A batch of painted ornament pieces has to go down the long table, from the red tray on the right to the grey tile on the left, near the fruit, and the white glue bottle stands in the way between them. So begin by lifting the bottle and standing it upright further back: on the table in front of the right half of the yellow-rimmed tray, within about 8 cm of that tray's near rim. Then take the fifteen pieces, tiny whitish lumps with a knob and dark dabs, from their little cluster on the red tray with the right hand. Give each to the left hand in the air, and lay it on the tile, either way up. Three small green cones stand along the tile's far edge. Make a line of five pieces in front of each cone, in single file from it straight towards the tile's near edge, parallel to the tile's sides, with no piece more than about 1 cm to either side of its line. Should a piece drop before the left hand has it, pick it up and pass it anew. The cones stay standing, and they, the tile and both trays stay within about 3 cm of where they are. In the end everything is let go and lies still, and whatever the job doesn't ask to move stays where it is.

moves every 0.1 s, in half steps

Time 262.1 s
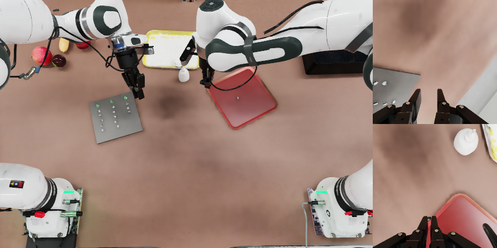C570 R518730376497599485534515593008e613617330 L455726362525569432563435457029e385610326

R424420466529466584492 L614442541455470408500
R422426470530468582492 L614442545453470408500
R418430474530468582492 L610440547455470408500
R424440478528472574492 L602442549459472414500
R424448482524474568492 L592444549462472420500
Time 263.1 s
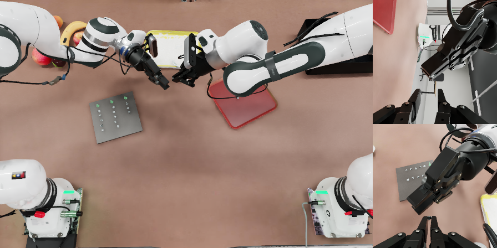C570 R488713374429571499499501600008e629619336 L481712366569505428506400499029e375632344

R504490492 L534484532496492486500
R506492492 L532490532496492488500
R508494490 L530494530496492490500
R510496492 L524496530496492490500
R512498494 L520498530496492490500
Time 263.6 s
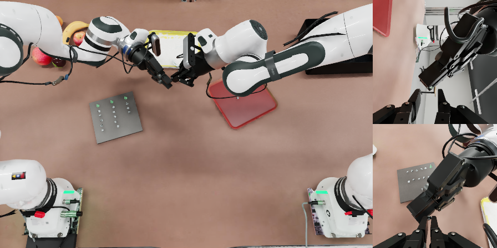C570 R487712373429570499498500600008e629619336 L484710366569504428504400498029e376633345

R512500494 L518498532496490490500
R512502494 L518498532496490490500
R512504494 L518498532496490490500
R510502494 L514500526496492492500
R506500496 L510502520498494494500
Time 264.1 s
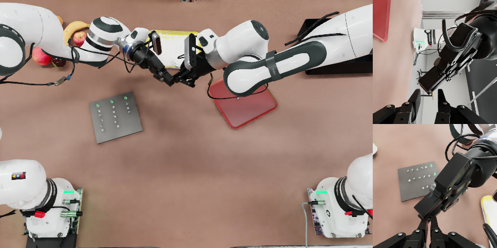C570 R488712373429570499498500600008e629618335 L486710369571501430501400500029e376635346

R504500498 L504500512
L502498506
hold
hold
L498498496
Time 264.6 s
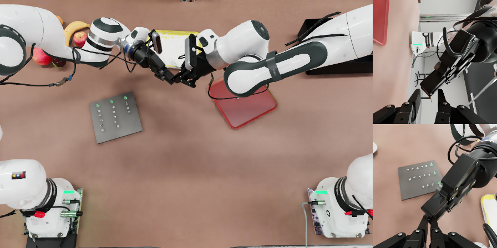C570 R488712372430571499498499600008e629617334 L486710371572499431499400500029e375637347

L498500496
L496500496
L496500496
L496500494
L496500494
L496500494
L496500494
L496500494
L496500496
L498502496
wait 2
